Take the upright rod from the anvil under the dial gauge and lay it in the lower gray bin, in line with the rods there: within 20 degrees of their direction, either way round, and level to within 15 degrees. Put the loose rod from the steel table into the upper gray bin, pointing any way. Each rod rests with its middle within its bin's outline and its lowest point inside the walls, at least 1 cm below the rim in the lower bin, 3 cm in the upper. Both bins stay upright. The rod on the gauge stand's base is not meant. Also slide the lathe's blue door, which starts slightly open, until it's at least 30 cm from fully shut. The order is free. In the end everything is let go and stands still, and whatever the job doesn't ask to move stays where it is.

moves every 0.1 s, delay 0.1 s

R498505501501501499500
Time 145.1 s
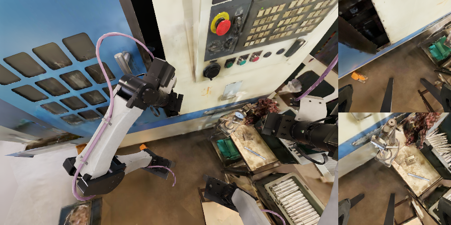C563 R579608280518588544593499464090 L484610315519590540593497462090

R496510503502502498500
R491523507505506496500
R487530511509509494500
R483542516514513491494
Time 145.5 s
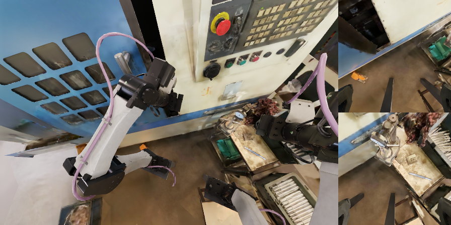C563 R576615281519588543593498464090 L484610315519590540593497462090

R485547523519517488494
R486551529522521486493
R490549533525524485500
R492546536528527485494
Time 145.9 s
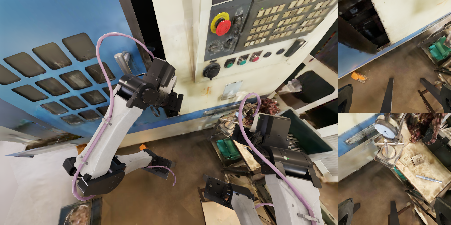C563 R565638283530583547590492458082 L484610315519590540593497462090

R493543537531528485500
R492542537532528486495
R491542537533528486500
R492541536536528486495
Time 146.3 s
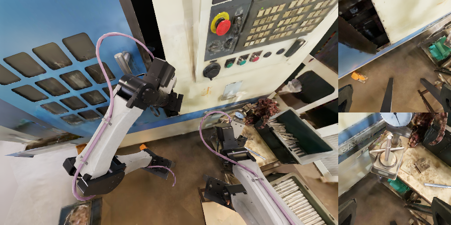C563 R558662289550571550581483443076 L484610315519590540593497462090

R493541536538527486500
R501542534538525486500
R507541533539523486500
R511530533537519487500
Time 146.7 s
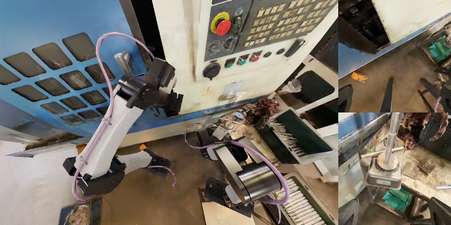C563 R555686295571552549565479427072 L484610315519590540593497462090

R513522530534516488500
R511507521528512491500
R510500514521509492500
R509493506514507494500
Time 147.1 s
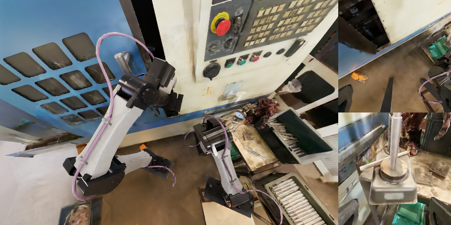C563 R558699303581530550555494416072 L484610315519590540593497462090

R507492502508505495500
R506492499504504495500
R505495497502504495500
R505497496500504496500
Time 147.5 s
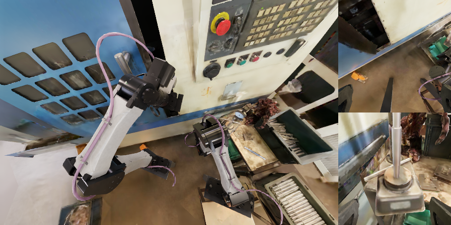C563 R558698304582526551553499415072 L484610315519590540593497462090

R505499495499503496500
R505500495499503497500
R504501495498502497500
R502501497
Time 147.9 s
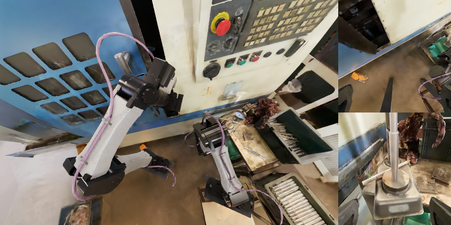C563 R559697304584523549551499414072 L484610315519590540593497462090

hold
hold
hold
R503501502
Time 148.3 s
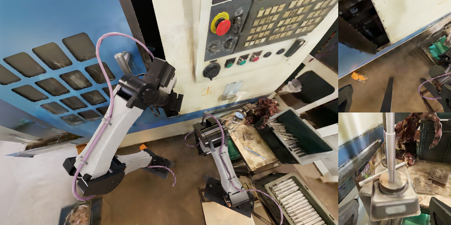C563 R559697303585522548550497413072 L484610315519590540593497462090

R506501505
R514501513
R520500521
R526499529502497502500
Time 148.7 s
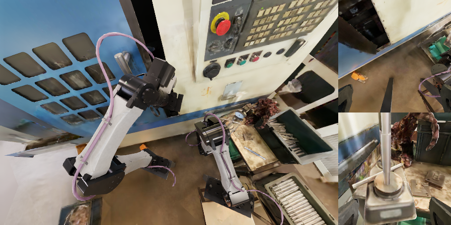C563 R563697303586522545548494412072 L484610315519590540593497462090

R529498534503496503500
R526497534503494503500
R522496532503493502500
R512496526503492502500
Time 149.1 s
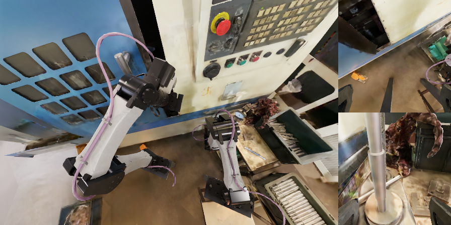C563 R575698310588523542544494410072 L484610315519590540593497462090

R506497521502492502500
R500497516503493502500
R496497513503494502500
R495497511504495502500
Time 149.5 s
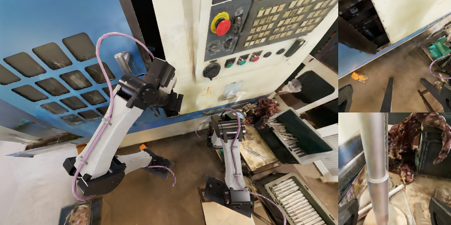C563 R579698313587523544546494411072 L484610315519590540593497462090

R495497510504495502500
R495497509504495502500
R495497509504495502500
R496498507503496502500
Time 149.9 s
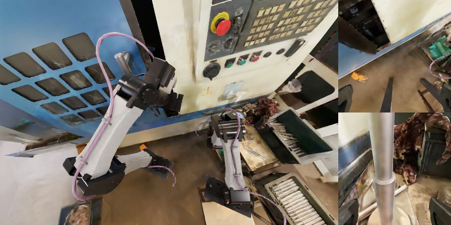C563 R579698314586523546548495412072 L484610315519590540593497462090

R498498505502498501500
R499499503
hold
hold
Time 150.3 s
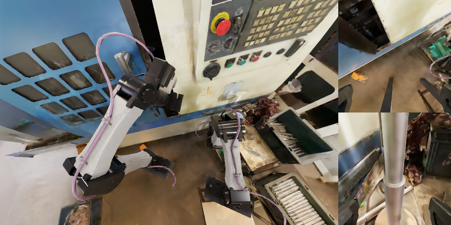C563 R578698316584523548550497414072 L484610315519590540593497462090

hold
hold
R500500499500500500460
R500500499500500500460
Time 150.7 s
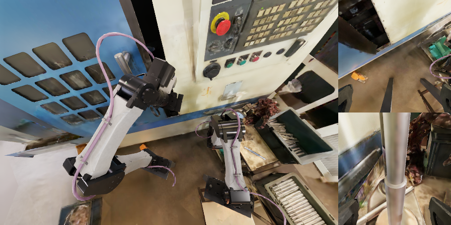C563 R578698316584523548550497414062 L484610315519590540593497462090

R500500499500500500460
R500500499500500500467
R500500499500500500477
R500500499500500500488
